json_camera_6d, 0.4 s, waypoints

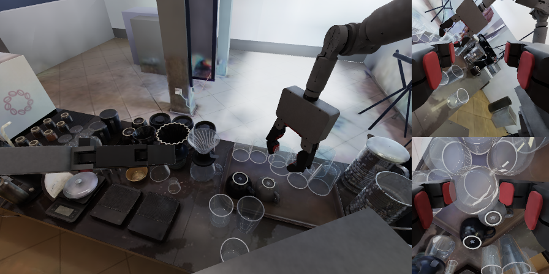R 308 94 776, 0 74 67, 46 60 -66, 54. L -91 46 463, 98 -3 22, 21 -11 -97, 106. Base. Head -18 42. Camera 702, 0 -74 -68
{"right": {"position": [0.308, 0.094, 0.776], "rotation": [0.890, -0.304, 0.340, 0.456, 0.601, -0.656], "gripper": 0.054}, "left": {"position": [-0.091, 0.046, 0.463], "rotation": [-0.050, -0.993, 0.103, 0.214, -0.112, -0.970], "gripper": 0.106}, "base": [0.000, 0.000, 0.000], "head": [-0.313, 0.732]}

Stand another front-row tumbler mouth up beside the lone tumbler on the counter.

{"right": {"position": [0.308, 0.011, 0.703], "rotation": [0.899, -0.250, 0.360, 0.434, 0.627, -0.648], "gripper": 0.043}, "left": {"position": [-0.132, -0.031, 0.543], "rotation": [-0.415, -0.805, 0.424, 0.147, -0.519, -0.842], "gripper": 0.106}, "base": [0.000, 0.000, 0.001], "head": [-0.312, 0.730]}
